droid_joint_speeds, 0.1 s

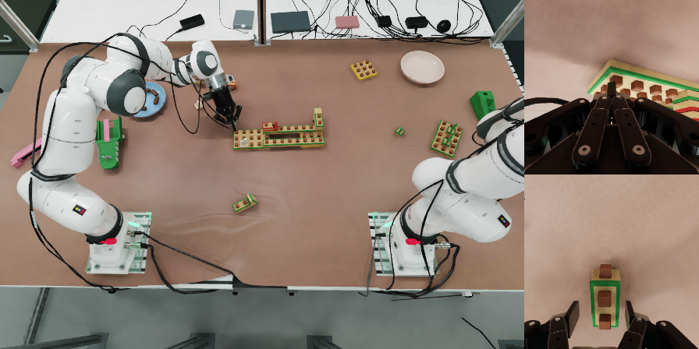R joints -53 5 -2 -156 -5 145 -10, 177 -796 29, -19 18 -96, -66 -75 -1, 58. L joints -26 46 -3 -89 -35 104 -39, 433 117 40, -61 -31 -73, 46 -89 -1, 0. Camera -268 -27 1087, 42 2 -91, 0 -100 -2

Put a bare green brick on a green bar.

[0.00, -0.02, 0.00, 0.00, 0.00, -0.01, 0.00, 0.35, 0.00, 0.00, 0.00, 0.00, 0.00, 0.00, 0.00, 1.00]
